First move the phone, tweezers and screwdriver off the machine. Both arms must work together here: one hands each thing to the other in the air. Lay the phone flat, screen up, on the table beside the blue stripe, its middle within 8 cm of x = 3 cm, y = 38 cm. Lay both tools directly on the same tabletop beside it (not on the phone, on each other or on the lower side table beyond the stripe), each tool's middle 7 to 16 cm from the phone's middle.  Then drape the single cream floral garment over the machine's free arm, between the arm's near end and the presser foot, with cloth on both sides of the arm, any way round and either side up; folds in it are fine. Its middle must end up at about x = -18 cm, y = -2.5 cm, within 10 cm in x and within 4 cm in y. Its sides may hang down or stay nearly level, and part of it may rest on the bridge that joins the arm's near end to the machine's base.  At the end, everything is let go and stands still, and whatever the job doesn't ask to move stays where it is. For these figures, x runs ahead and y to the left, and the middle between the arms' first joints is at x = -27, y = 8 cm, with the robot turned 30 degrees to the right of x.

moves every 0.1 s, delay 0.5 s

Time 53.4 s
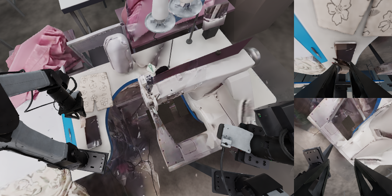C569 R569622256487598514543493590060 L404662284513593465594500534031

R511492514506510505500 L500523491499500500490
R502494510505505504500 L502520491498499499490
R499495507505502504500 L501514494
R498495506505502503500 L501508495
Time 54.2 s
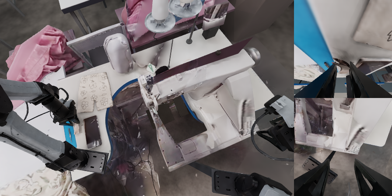C569 R590619265485597521584501555060 L394676279514592464593500536031

R500497502 L501502495
R500498501 L501501497
L501501498
hold
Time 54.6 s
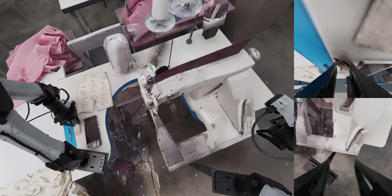C569 R590619266483596523584502554060 L394677280514593465593500536031

L501501498
hold
hold
hold
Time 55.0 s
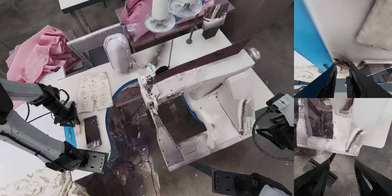C569 R590618267483595525585501553060 L394677279514592465593500536031

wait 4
L504498493497499499516
L507495488494499497516
L509484489493493498515
L508473494493488500500
L507465515496478505500
L503459537500470511500
L504463560502464515500
L511469568500460516500
L518475568497457516500
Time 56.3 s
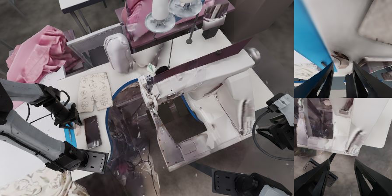C569 R590618267483595525585501553060 L396676275517590459592501540046

L521480565495454515500
L522482561493452515508
L521481560492451515508
L519480563494452516500
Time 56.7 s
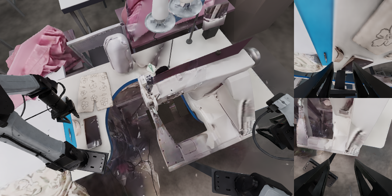C569 R590618267483595525585501553060 L395666291514593467576512564046

L520480563495454516500
L519487562497460514500
L518493562498466512500
L515508552498474509500
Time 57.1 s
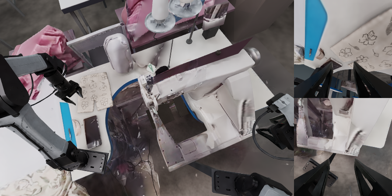C569 R590618267483595525585501553060 L399662314511595472541522589053

L513519542498480507500
L510519525497487505500
L507514517498492503500
L505503506498496502500
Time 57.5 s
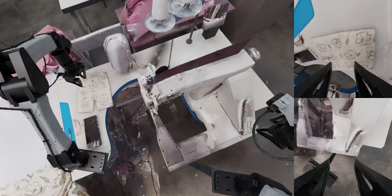C569 R590618267483595525585501553060 L404659340507597479501521598053

L504495501499498502500
L504493498
L504493498
L504493498
